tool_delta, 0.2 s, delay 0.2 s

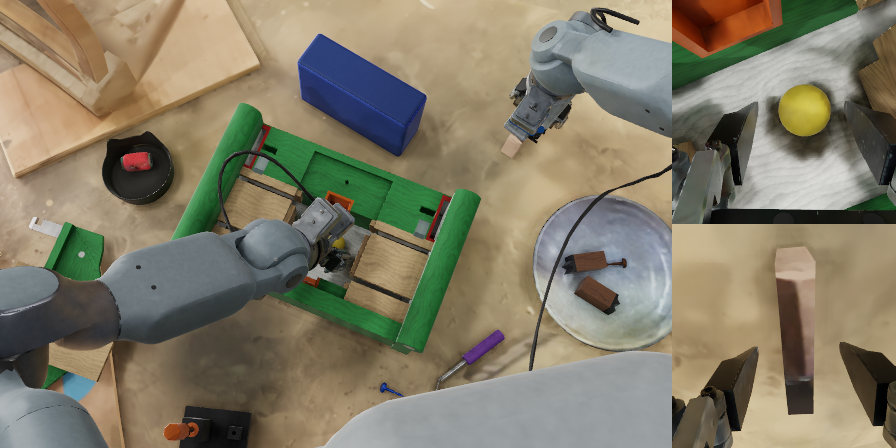R 350 1129 517, 12 98 17, -80 0 60, 55. L -2 1173 296, 28 91 30, 71 1 -70, 56. Camera 1221, 0 96 27, 100 0 0

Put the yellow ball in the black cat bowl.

R500500500500500500501 L500500500500500500463
